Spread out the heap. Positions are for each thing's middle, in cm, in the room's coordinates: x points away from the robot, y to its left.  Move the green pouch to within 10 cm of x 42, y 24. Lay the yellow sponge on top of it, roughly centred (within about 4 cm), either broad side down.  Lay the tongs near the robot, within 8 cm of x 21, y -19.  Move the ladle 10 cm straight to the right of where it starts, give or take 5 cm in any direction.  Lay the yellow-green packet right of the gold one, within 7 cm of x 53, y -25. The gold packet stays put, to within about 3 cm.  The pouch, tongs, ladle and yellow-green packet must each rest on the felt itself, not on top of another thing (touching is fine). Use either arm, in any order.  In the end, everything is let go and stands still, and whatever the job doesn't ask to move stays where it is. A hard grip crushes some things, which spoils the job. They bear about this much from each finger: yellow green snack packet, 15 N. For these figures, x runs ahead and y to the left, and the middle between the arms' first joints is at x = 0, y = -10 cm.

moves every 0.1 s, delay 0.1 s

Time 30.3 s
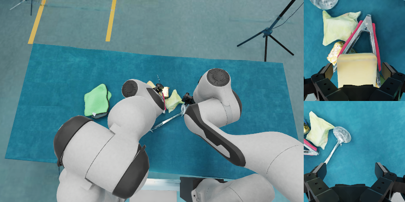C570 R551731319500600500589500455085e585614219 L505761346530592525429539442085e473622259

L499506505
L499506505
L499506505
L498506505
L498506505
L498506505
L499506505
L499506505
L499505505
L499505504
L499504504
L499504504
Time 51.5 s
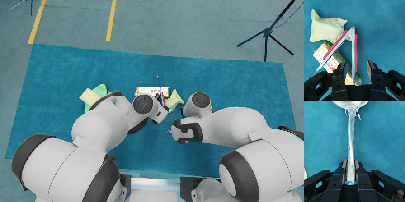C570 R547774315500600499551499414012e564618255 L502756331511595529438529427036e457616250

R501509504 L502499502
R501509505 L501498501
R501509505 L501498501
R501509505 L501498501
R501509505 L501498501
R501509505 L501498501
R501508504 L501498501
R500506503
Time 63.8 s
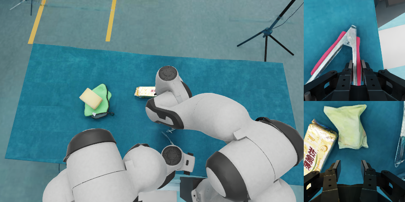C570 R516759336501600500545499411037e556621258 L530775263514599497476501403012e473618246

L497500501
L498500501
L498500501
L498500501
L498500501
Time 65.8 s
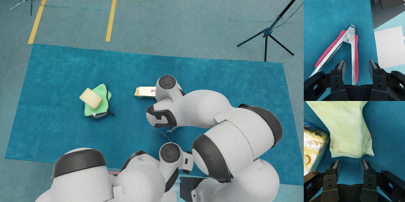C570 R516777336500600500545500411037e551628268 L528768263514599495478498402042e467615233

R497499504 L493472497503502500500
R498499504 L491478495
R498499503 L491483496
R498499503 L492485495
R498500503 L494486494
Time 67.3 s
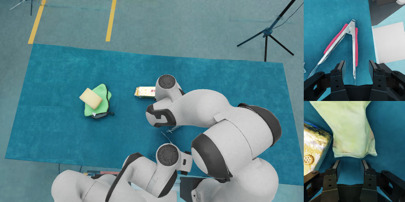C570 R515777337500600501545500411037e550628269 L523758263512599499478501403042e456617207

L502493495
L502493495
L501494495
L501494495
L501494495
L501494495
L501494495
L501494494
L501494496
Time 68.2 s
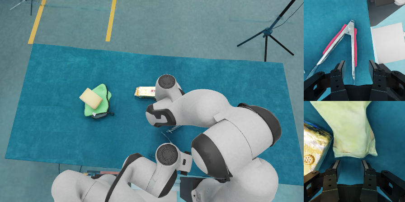C570 R515777337500600501545500411037e550628269 L524758262513599498477501403042e456617206

L501495498
L500497498
L500499498
L500499498
L500499498
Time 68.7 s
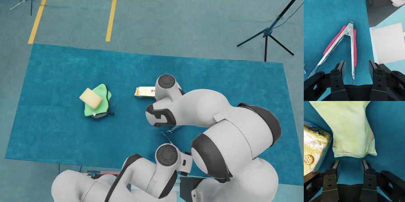C570 R515777337500600500544500410037e550628269 L524757262513599498476501403042e454618203

L500499498
L500499498
L500499498
L500499498
hold
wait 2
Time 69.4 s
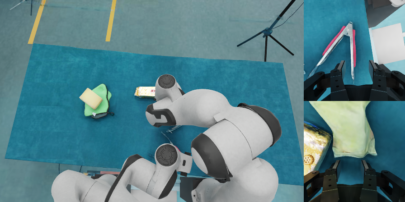C570 R515777337500600500544500410037e550628269 L524757262514599498476501403042e454618203

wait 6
R504499501
R509498503500499500500
R512497503500495500500
R516496503500491500500
R517496502500488500500
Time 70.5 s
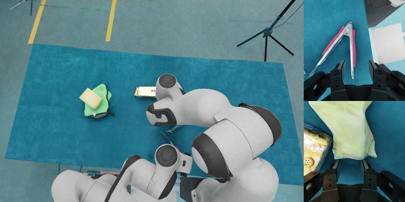C570 R517777337500600500545500411037e551628269 L524756261514599498476501403042e454618202

R518496500500486500500
R518496499500484500500
R519496498500483500500
R521496498500483500500
R522497498500482500500
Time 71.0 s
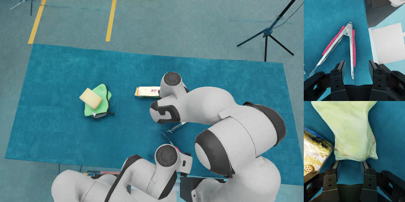C570 R521777339500600499558500419037e553628270 L524756261514599498476501403042e454618202

R523497498501481500500
R523497499501481499500
R523497500501480499500
R524497501502479499500
R525497502501479499500
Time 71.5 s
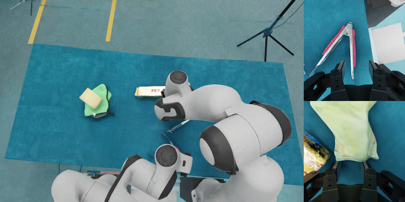C570 R527777341499600499573500432037e556628272 L524756261514599498476501403042e454618202

R525498503501479499500
R524498504501478499500
R523498504501478499500
R520498505501479500500
R518498505501480500500
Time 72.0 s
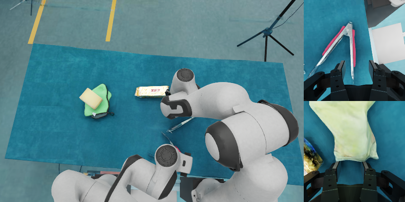C570 R534777343499600499587500451037e560628273 L524756261514599498476501403042e454618202

R514498507501487499500
R510499509501493499500
R506499509501496499500
R505499510501496499500
R506500511501496499500
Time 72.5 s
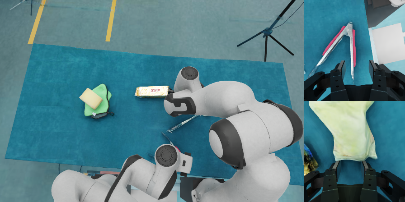C570 R537776346499600499591501459037e562628274 L524756261514599498476501403042e454618202

R507501511501496499500
R508501511500496499500
R507502508500496499500
R506502506500496499500
R505502504500496499500
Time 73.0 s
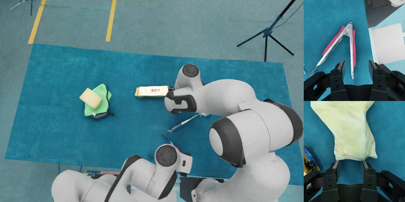C570 R538776348499600500591501459037e563629274 L524756261514599498476501403042e454618202

R504502502500496499500
R504502502500496499500
R504501502501496499500
R504501502501496499500
R504501502501496499500
R504501502501496499500
R504501502501496499500
R503501502501497499500
R502501501
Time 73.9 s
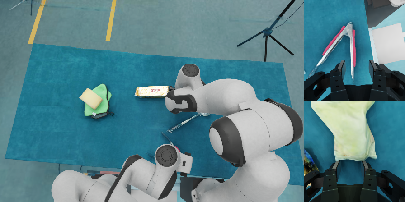C570 R539776349500600500592500461037e563629275 L524756261514599498476501403042e454618202

hold
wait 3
R499492498
R498483495
R498467495
R499450495
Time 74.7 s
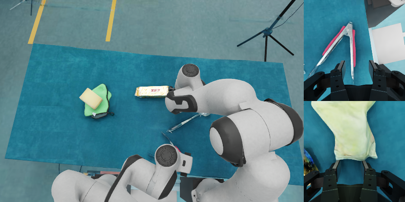C570 R539776349500600500593500462037e563628274 L524756261514599498476501403042e454618202

R501442494
R503439493
R503448491
R502459489
R501474488
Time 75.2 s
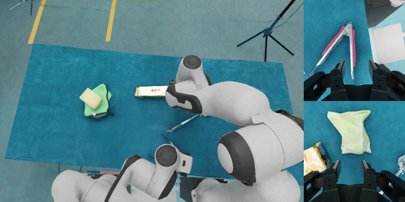C570 R539759351501600502593499463037e565622264 L524756261514599498476501403042e454618202

R499486487498501502500
R499493487497501502500
R499496487497501502500
R499496488498501502500
R498495488498502502500
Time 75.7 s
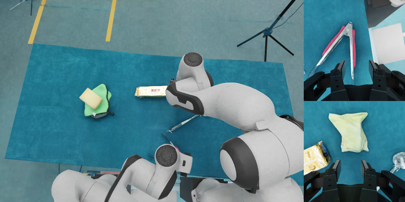C570 R540755351502600502593499464037e566621261 L524756261514599498476501403042e454618202

R498495489498502502500
R498495489498502502500
R498495489498502502500
R498495489498502502500
R498495489498502502500
R499495490
R500495492
R501496494
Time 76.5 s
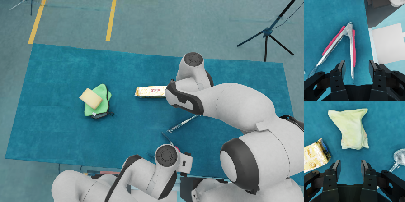C570 R539755349501600500593499462037e566620260 L524756261514599498476501403042e454618202

R501497496
hold
hold
R499501502
R499502502
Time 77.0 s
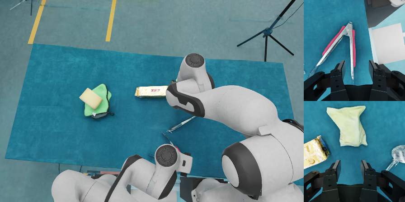C570 R539754347500600500593500462037e566619258 L524756261514599498476501403042e454618202

R499502502
R499502502
R499502502
R499502502
R499502502
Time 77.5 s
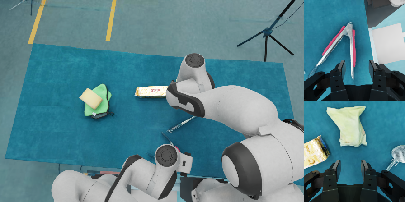C570 R539754347500600500593500462037e566619258 L524756261514599498476501403042e454618202

R499502502
R499502502
R499502502
R499502502
R499502502
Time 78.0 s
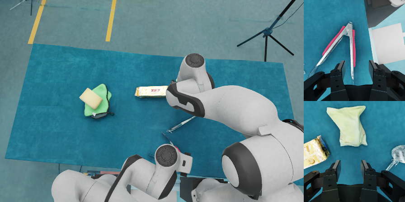C570 R539754347500600500593500462037e566619258 L524756261514599498476501403042e454618202

R499502502
R499502502
R499501502
R499501503
R499501503
R499500503
done
